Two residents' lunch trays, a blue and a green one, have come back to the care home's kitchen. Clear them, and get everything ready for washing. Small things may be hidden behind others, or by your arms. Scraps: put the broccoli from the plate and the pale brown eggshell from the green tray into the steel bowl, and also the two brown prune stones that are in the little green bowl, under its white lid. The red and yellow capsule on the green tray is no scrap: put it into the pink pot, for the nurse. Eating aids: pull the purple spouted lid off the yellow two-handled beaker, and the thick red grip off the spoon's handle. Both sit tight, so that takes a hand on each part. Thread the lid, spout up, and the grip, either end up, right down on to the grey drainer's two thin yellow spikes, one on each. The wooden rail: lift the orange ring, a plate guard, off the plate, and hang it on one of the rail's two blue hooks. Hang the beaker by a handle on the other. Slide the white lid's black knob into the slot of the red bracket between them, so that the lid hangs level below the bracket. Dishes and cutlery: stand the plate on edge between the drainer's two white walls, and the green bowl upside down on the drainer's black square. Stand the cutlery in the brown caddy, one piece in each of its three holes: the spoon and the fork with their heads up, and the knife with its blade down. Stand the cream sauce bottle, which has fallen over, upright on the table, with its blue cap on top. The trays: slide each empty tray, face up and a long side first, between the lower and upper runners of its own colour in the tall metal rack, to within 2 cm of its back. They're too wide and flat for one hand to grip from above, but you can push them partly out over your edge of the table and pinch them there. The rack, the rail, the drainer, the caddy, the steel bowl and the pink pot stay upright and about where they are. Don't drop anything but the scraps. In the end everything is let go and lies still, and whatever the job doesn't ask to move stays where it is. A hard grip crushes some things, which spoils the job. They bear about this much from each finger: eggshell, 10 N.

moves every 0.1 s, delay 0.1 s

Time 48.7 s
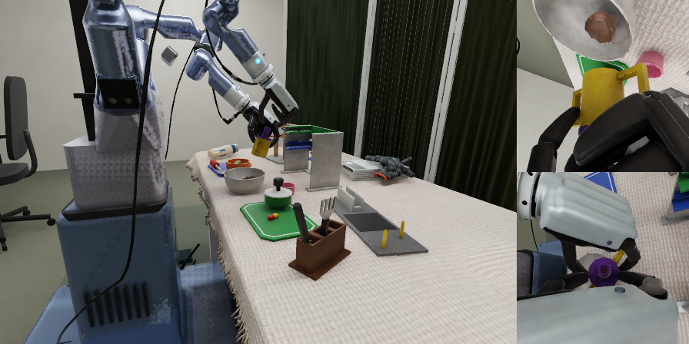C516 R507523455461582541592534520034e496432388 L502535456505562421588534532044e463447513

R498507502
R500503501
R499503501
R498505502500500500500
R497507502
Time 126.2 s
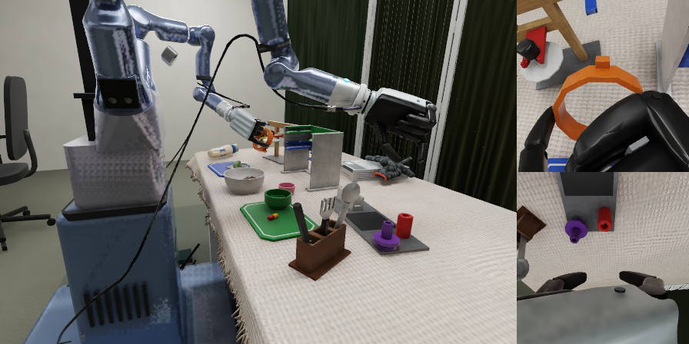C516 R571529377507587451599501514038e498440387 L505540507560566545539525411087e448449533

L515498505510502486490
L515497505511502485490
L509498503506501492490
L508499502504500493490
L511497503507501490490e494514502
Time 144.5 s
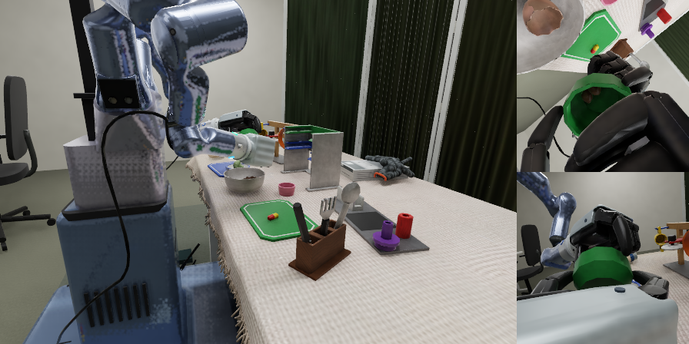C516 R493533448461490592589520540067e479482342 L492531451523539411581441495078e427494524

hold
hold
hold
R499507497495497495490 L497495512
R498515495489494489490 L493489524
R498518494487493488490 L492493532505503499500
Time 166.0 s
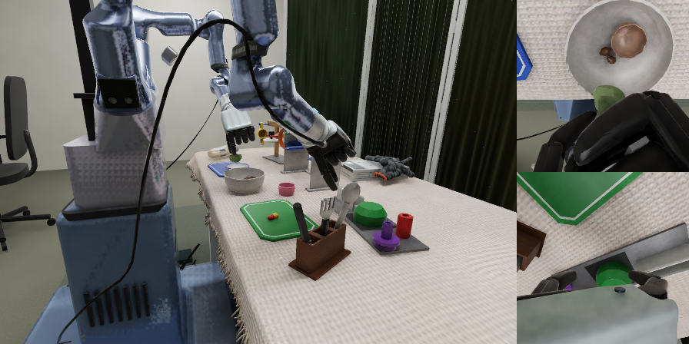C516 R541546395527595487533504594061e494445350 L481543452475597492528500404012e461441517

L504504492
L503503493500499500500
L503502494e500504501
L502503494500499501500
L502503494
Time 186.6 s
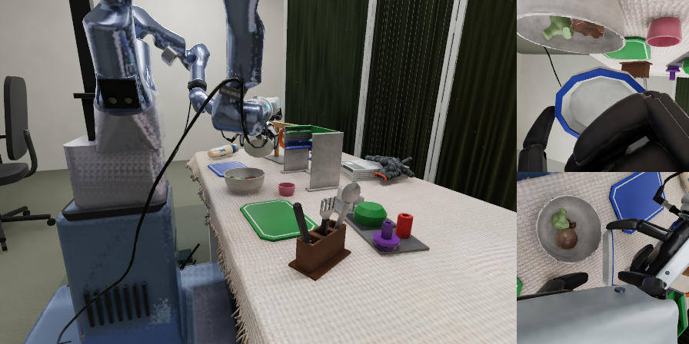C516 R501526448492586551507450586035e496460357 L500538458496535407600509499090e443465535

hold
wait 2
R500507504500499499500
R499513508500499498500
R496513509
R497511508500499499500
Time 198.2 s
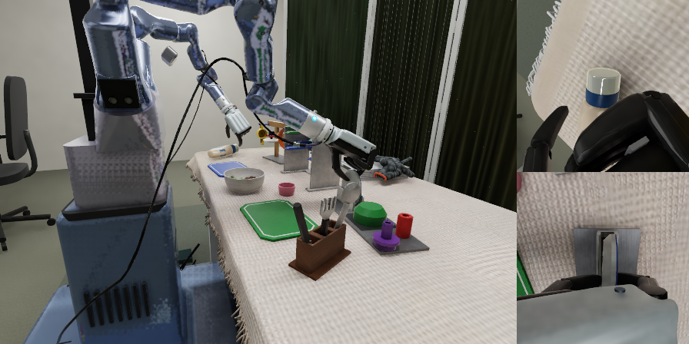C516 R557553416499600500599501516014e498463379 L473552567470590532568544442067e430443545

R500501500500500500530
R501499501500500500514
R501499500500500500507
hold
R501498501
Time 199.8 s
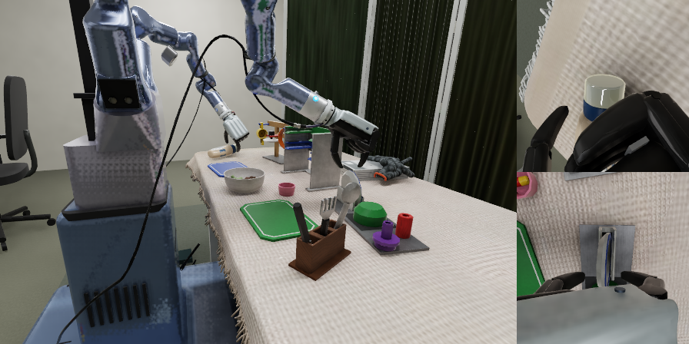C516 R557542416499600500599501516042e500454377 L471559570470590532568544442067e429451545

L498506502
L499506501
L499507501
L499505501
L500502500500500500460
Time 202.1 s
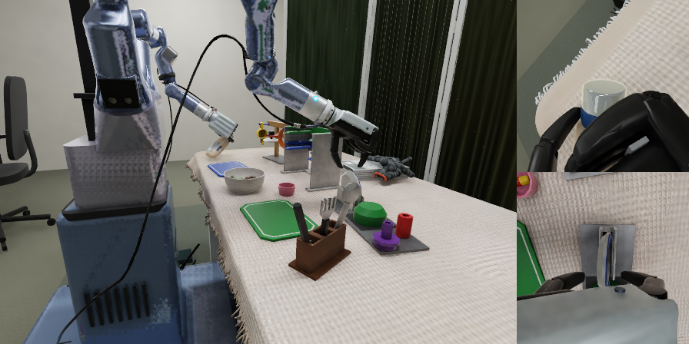C516 R557542416499600500599502516042e500454377 L463547565500570571586537464040e396449549

L489488488512496487490
L489488488513497487490
L489489487513497488490
L489489486514498488490
L488491486514498488490
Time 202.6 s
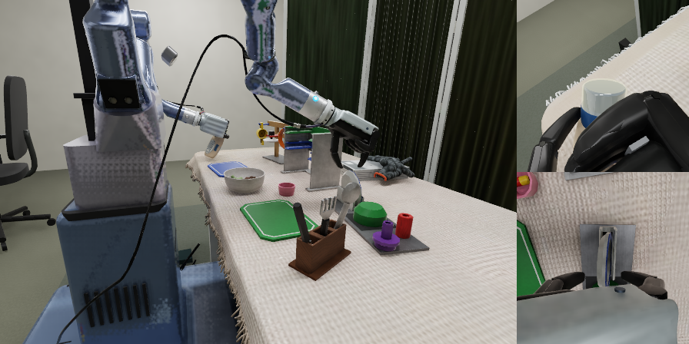C516 R557542416499600500599502516042e500454377 L457541558510549587594525475040e383466543

L488492485514498488490
L489492485514498488490
L491493487513498489490
L494495491509499493490
L495495493509499493490
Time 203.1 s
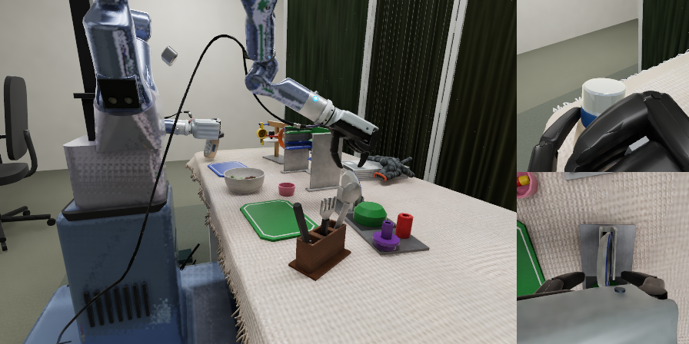C516 R557542416499600500599502516042e500454377 L452538551514526596598513482040e377483532

L494495495510499493490
L495496494509500494490
L497496496506500495490
L499497500507499494490
L500496505510499493490
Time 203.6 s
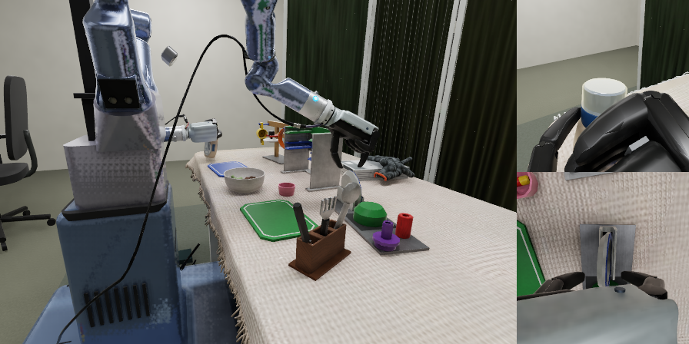C516 R557542416499600500599502516042e500454377 L450537550514511598599505485040e378491525

L501496506511499492490
L501496503507500495490
L501497500
L500498500
hold
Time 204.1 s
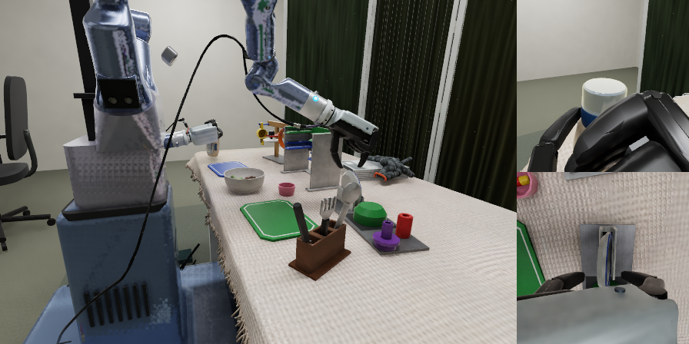C516 R557542416499600500599502516042e500454377 L450537552514501599599500486040e381497521

hold
hold
hold
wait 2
L500502499499499499490
L500505499498499497490
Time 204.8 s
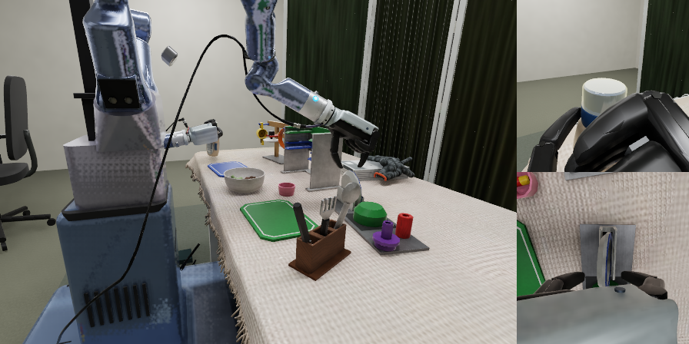C516 R557542416499600500599502516042e500454377 L451536551514500599599499486040e382497520

L500506499
L500505500
L499506500
L499506501
L500503501
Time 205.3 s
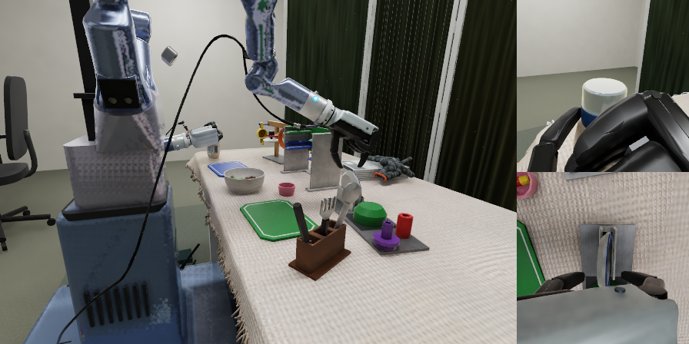C516 R557542416499600500599502516042e500454377 L450539551514501599599497486040e384500517

L500503501
L500503501
L500503501
L499503501
L499503500
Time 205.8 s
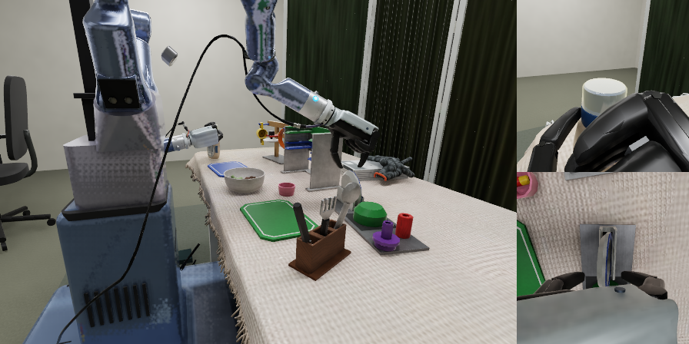C516 R557542416499600500599502516043e500454377 L451539551513501599599496487040e384500516

L500502500
L500502500
L500502500
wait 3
L500501500500500500534
L500501500500500500534
L500501500500500500523
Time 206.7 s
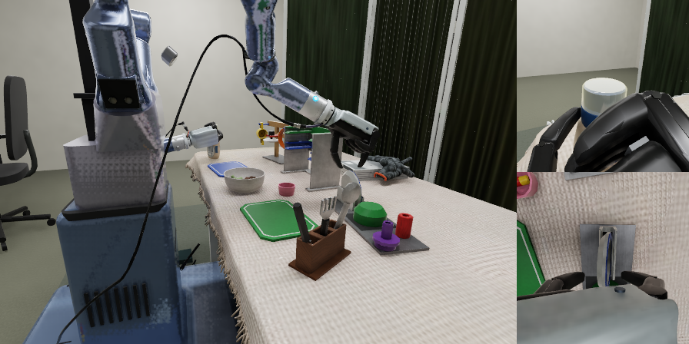C516 R557542416499600500599502516043e500454377 L451541551513502599599498487060e384500516

L500496500500500499506
L500497500
hold
hold
L498499488
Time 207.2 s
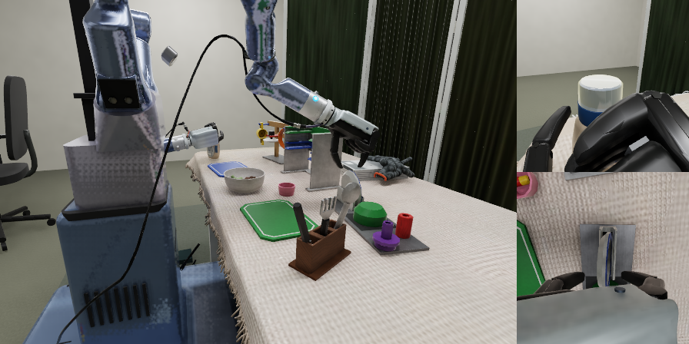C516 R557542416499600500599502516043e500454377 L450540551513502599599497487062e383500516

L497499476
L498499469497501499500
L497499469495501499500
L498500478489501499500
L499501486483501499500
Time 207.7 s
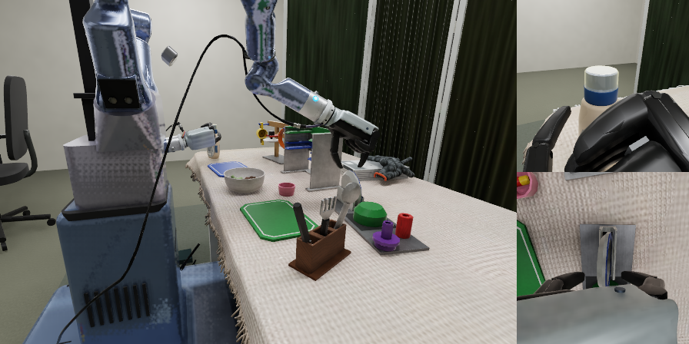C516 R557542416499600500599502516043e500454377 L449540538514513598599494486062e380499515

L499501495481502499500
L500502498481502499500
L500502499482501500496
L501502498481501500500
L502502499481500500500
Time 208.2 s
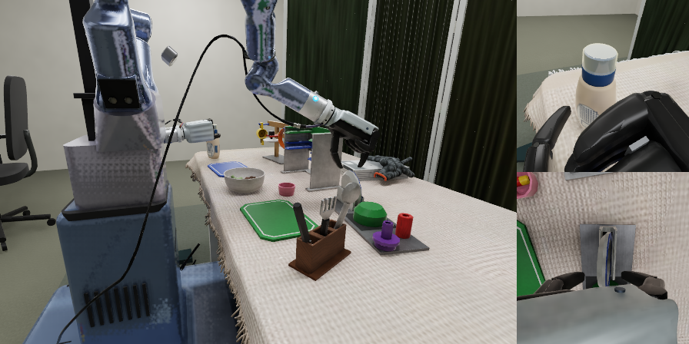C516 R557542416499600500599502516043e500454377 L449540536517542589598488487062e376493522

L503503499481500501500
L504504498481500501500
L504504498481499501500
L506504497481498501500
L507504498482498502500
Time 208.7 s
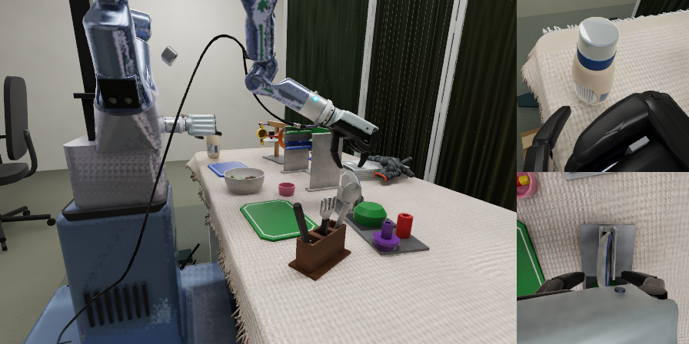C516 R557542416499600500599502516043e500454377 L451542535515571569599485493062e376485529

L508504498482497502500
L508504498481497502500
L509505497481497502500
L509505498482496503500
L510505497482496503500
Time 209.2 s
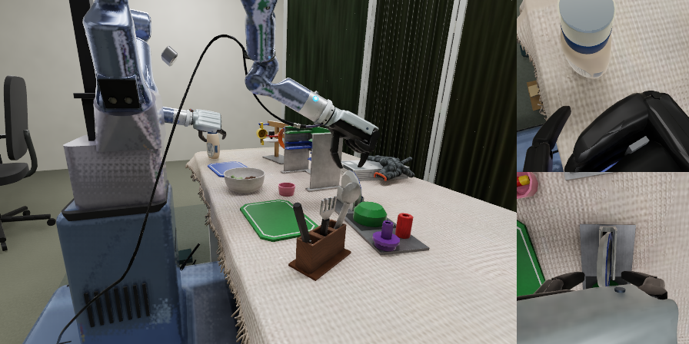C516 R557542416499600500599502516043e500454377 L455545534509591541599488504062e379478536

L510505497482496503500
L511506496482495503495
L512506496482495502495
L513506494482495502500
L513506493483495503500
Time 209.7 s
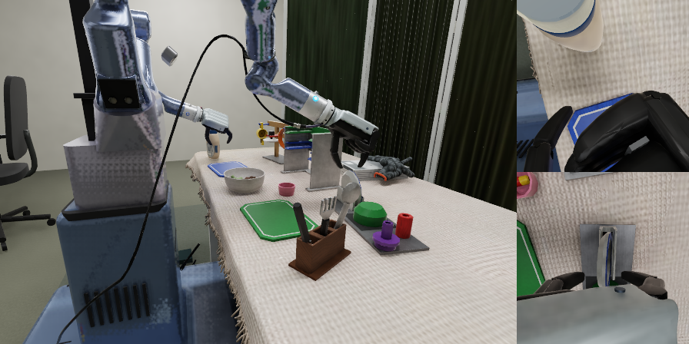C516 R557542416499600500599502516043e500454377 L461549532502599510599496516059e385472542

L515506490482494503500
L516507490482493502500
L518507488483492502500
L519508487483492502500
L521508483483491502500
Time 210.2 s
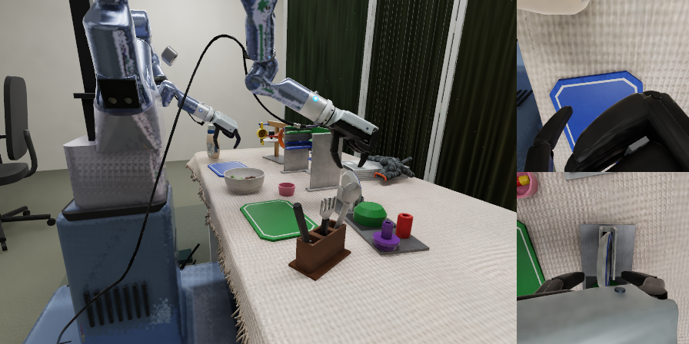C516 R557542416499600500599502516043e500454377 L471553526499597475595509531059e395471545

L522509481484490502500
L523509479486490501495
L520508483489491502495
L516506485490493501500
L509503492495496500500
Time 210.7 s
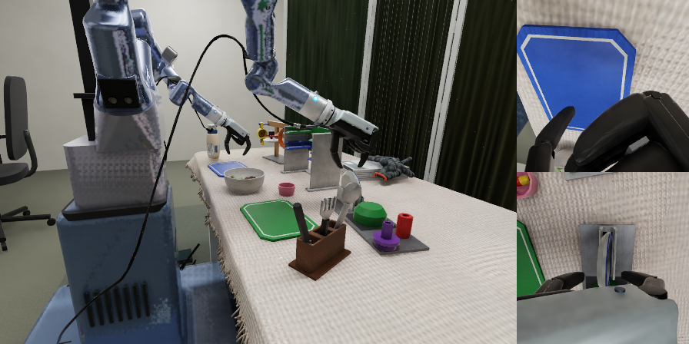C516 R557542416499600500599502516043e500454377 L480557517503590455589518542054e405475544

L507503493496497501500
L509502492495496501500
L509502492495496500500
L506502494496497500500
L505502495497498501500
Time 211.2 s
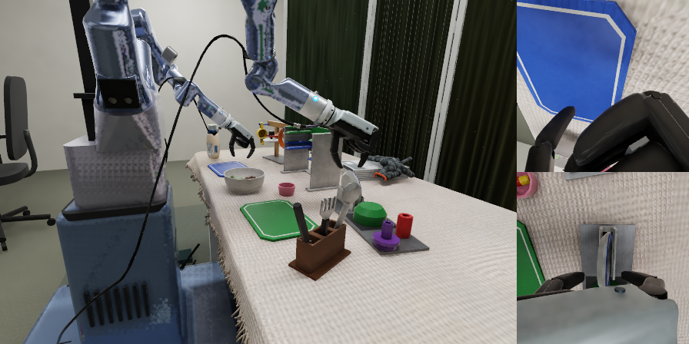C516 R557542416499600500599502516043e500454377 L483558514505586450586522546054e409477543

L506501495497498501500
L506501494497498500500
L506502495497497500500
L504501496
L502500498
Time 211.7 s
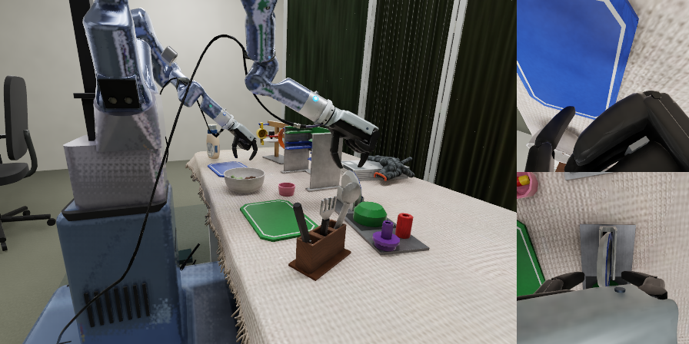C516 R557542416499600500599502516043e500454377 L486559512506584446584525548054e411479542

hold
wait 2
L500506499
L500512499
L499515499
L499515499499501500500
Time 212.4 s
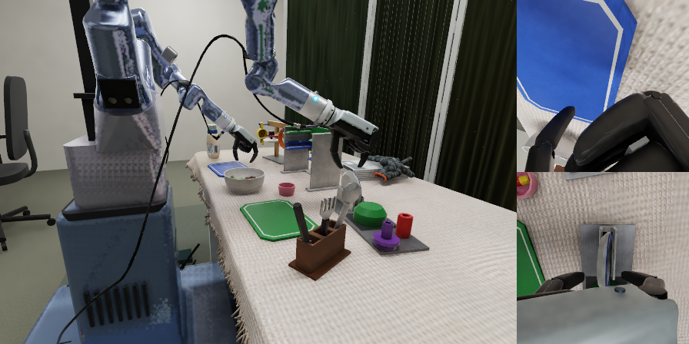C516 R557542416499600500599502516043e500454377 L486563512506584446584525549054e411480541

L496509497
L492504496
L487500493
L484500491
L480500489
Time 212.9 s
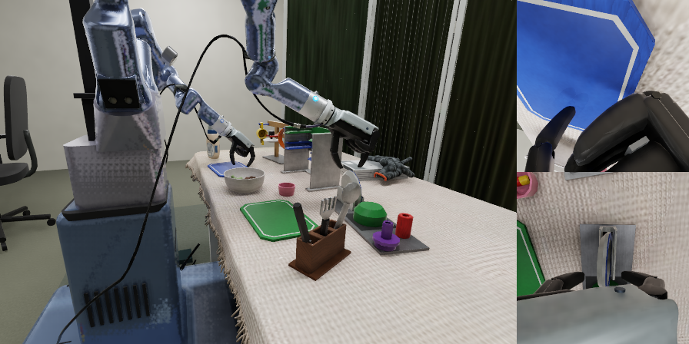C516 R557542416499600500599502516043e500454377 L481566510506584445584525548054e408483540

L477500488
L477500489
L480500490
L483500491
L490500494
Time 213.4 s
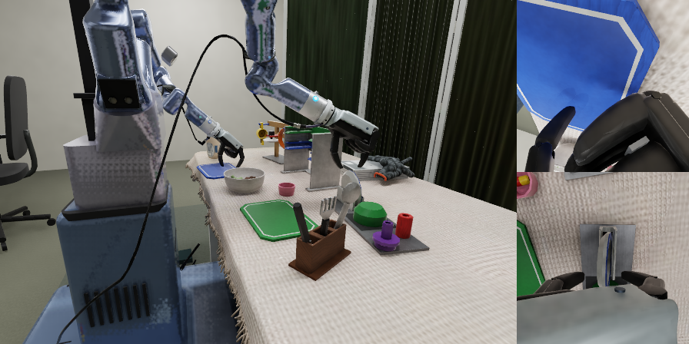C516 R557542416499600500599502516043e500454377 L471566505506584446584525548053e401485538

L492500496
L492500495
L492500495
L492499495
L492499496
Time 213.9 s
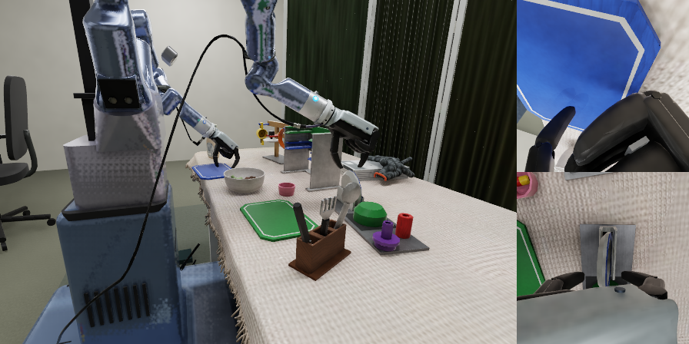C516 R557542416499600500599502516043e500454377 L467566504506584446584525548053e398485538

L493500496
L493500496
L495500496
L498500497
hold
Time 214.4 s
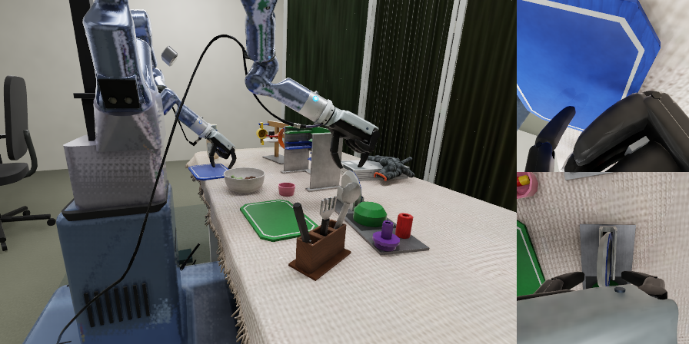C516 R557542416499600500599502516043e500454377 L465566503506584446584525548053e396486537

hold
hold
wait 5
L505492502
L510484504
L503477504495497499500
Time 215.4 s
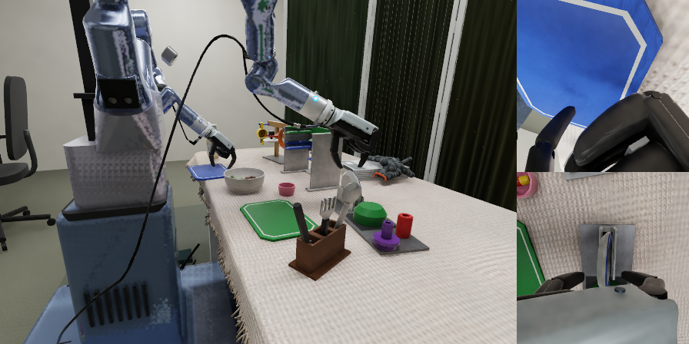C516 R557542416499600500599502516043e500454377 L467561502506582444584526547053e394482539

L491476502490495498500
L484486501486493498500
L484494501484493498500
L484497501484493499495
L485498502485493498495
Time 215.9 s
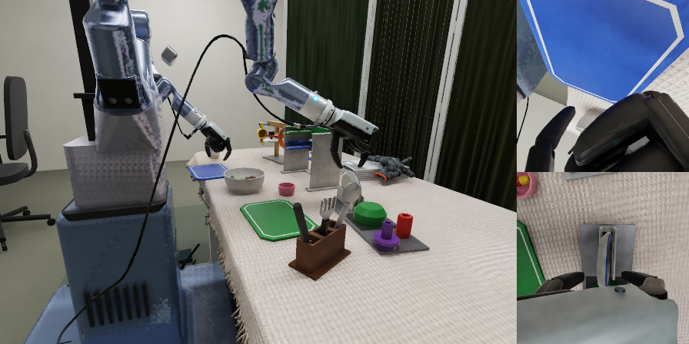C516 R557542416499600500599502516043e500454377 L460556501516565426579537549051e385473541

L485498500485492499500
L484498499485492500500
L486497497486491501500
L485498497486490502500
L485497495485489502500
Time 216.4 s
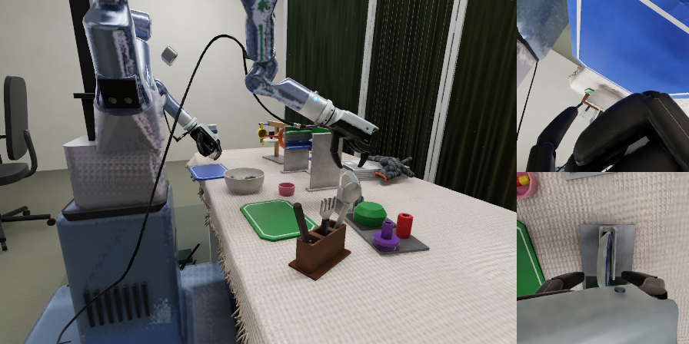C516 R557542416499600500599502516043e500454377 L452554499530541414570551549048e373465538

L484497496486489504500
L485497494487489505496
L486496493487488504500
L486496491486488505500
L486496491487488506500
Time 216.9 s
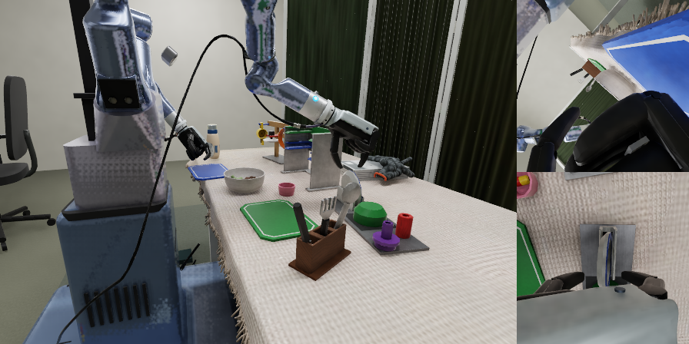C516 R557542416499600500599502516043e500454377 L445552495547522414555569547044e366461535

L486496491487488506500
L486497491487488506500
L486498492488488506500
L487498491488487506500
L488499492488487507500
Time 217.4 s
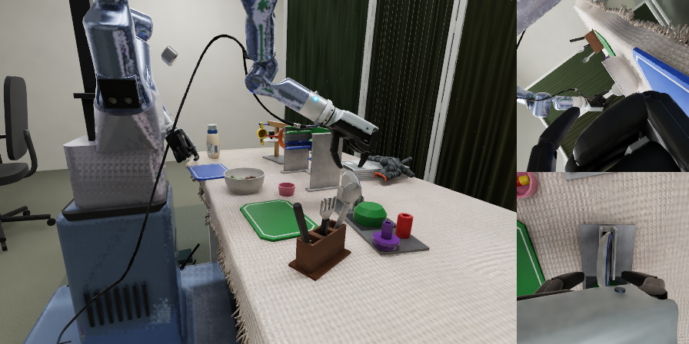C516 R557542416499600500599502516043e500454377 L438551490564508424536584540044e362457533

L489500493488487507500
L490502494489486507495
L490503495489486507495
L492504496490485507500
L492506497491485507500
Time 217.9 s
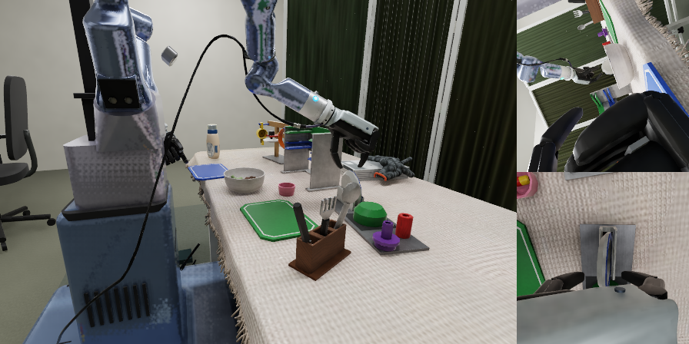C516 R557542416499600500599502516043e500454377 L433551487581503441516595527038e360457531

L494508498492485507500
L495510500492485507500
L496512502493484508500
L497514503494484509500
L499514503495484508500
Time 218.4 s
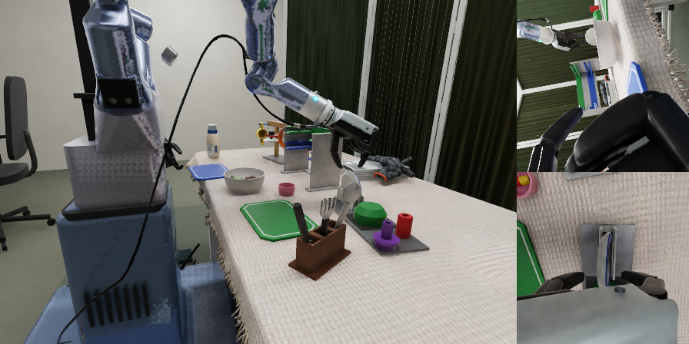C516 R557542416499600500599502516043e500454377 L431556487594509466497599515038e359461528

L500514503495484508500
L500515504494483508500
L501516504495484508500
L507520506497489506500
L513521507498494503500
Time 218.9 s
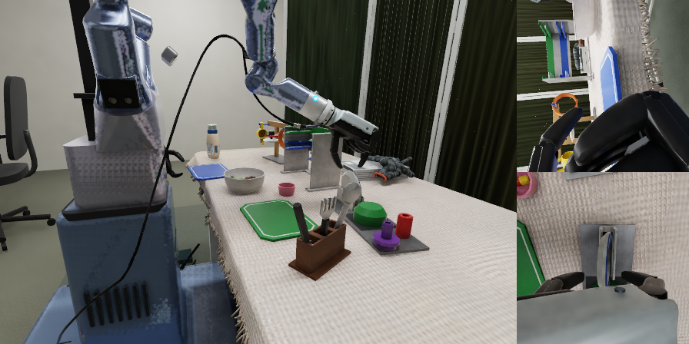C516 R557542416499600500599502516043e500454377 L432564488598519492481598502038e360469527

L511515507500497502500
L511507506
L512504507
L512502508
L506502506
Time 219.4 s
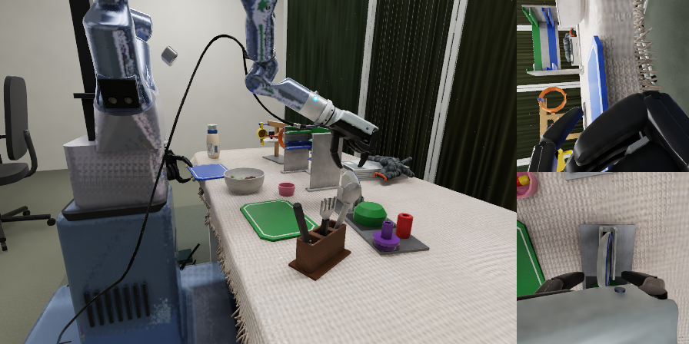C516 R557542416499600500599502516043e500454377 L439568490598521494479598501038e366475529

L505501505
L505501505
L507501505
L506502505
L506501506
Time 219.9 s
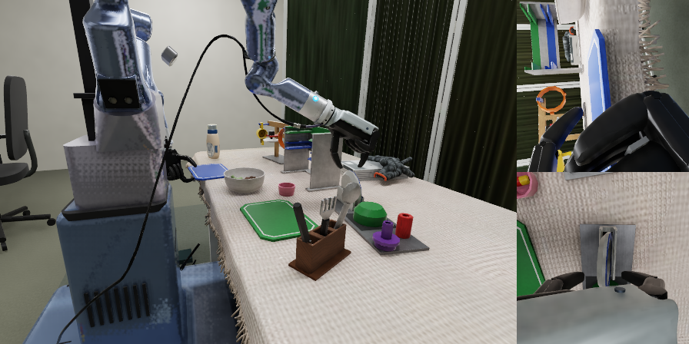C516 R557542416499600500599502516043e500454377 L442568491598521494479598501038e369476532

L506501506
L503501504
L500502503
L499501503
L500501503
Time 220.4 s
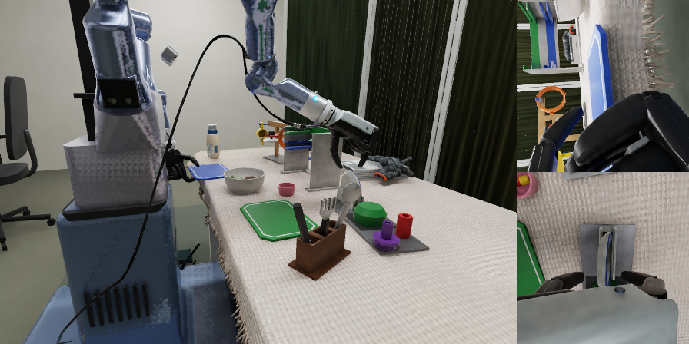C516 R557542416499600500599502516043e500454377 L443568492598521494479598502038e371476533

L500501502
L500501502
L500501502
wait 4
L500500500500500500464
L500500500500500500464
hold
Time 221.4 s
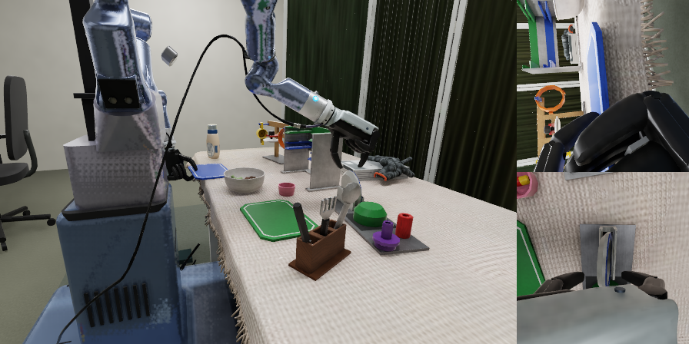C516 R557542416499600500599502516043e500454377 L443569493598521494479598502005e371475534

hold
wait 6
L500480501500503499499
L501460501500506499499
L504462502500513498499
L505472503500518498499
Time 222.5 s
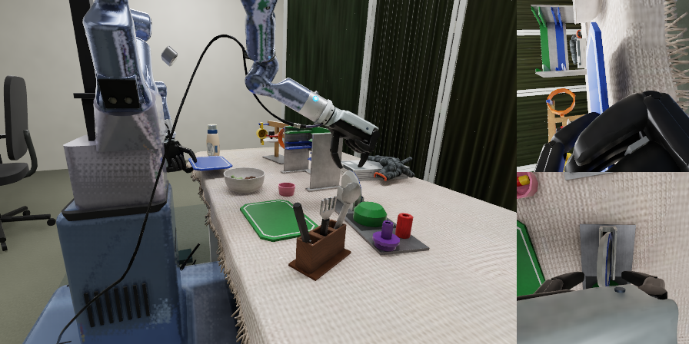C516 R557542416499600500599502516044e500454377 L444557493597519484481598504005e376466539

L507478503500519498499
L510479499499519498499
L519482494499515498499
L527484489500512499499
L527486485500511499500
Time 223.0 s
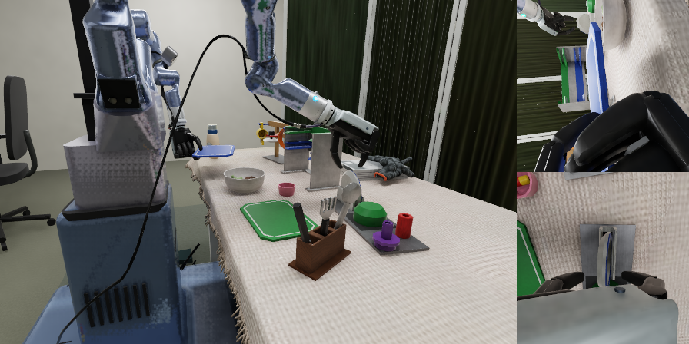C516 R557542416499600500599502516044e500454377 L452548492588517456486599510005e396450549

L526489484500507499500
L527492483500503500500
L530492481499503500500
L520495487
L520496487
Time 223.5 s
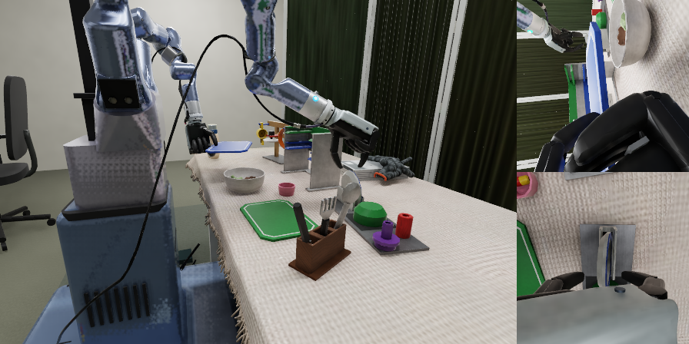C516 R557542416499600500599502516044e500454377 L465543485585516449488599510005e415449549

L525496483500499501500
L531494478
L520497485e519509494
L519498485500496500500e518514493
L524499482500493501500
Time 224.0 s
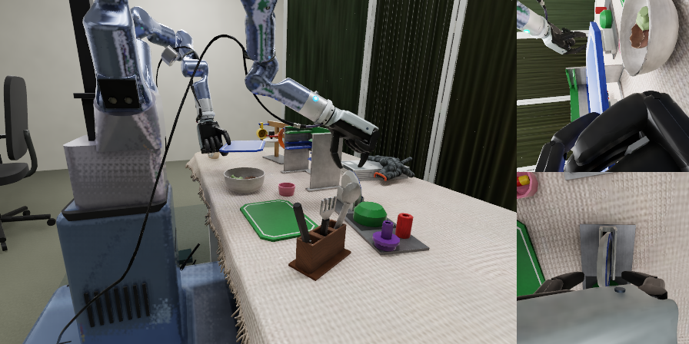C516 R557542416499600500599502516044e500454377 L477542478587518454486598510005e427453545

L529497475499495500500
L519499484500496500500
L516501483500493501500
L519503482500490502500
L520501478499492500500
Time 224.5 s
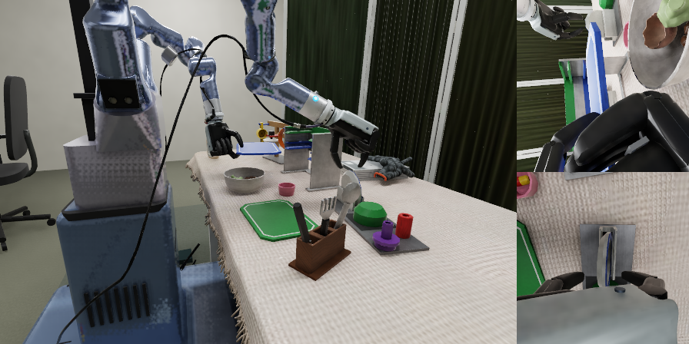C516 R557542416499600500599502516044e500454377 L489542468592519466483598507005e439460539

L512501487500494500500
L509501490500495500500
L510502491500494501500
L509501490500495501500
L507501491500496500500
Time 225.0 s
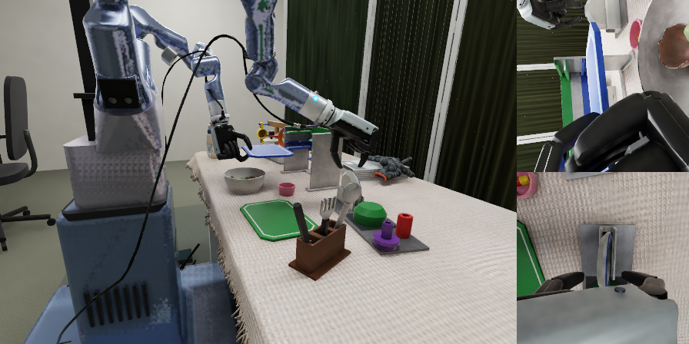C516 R557542416499600500599502516044e500454377 L495543463595520478481598505005e447465531

L505501493500497500500
L505501494500497500500
L505501495
L505500494500498500500
L505500495500497500500
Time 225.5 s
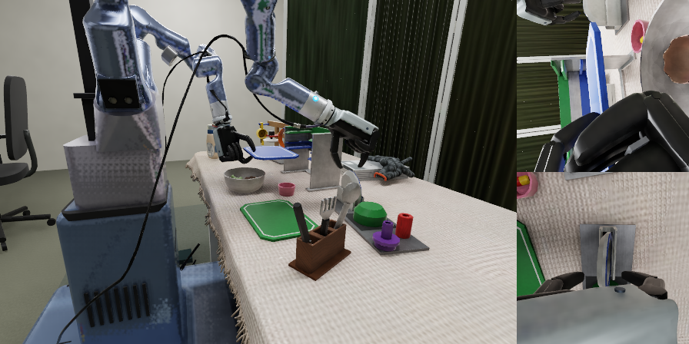C516 R557542416499600500599502516044e500454377 L498544460597520483480598504005e450467527

L503500496
hold
hold
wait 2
L504500498501499499500
L507500498503498498500
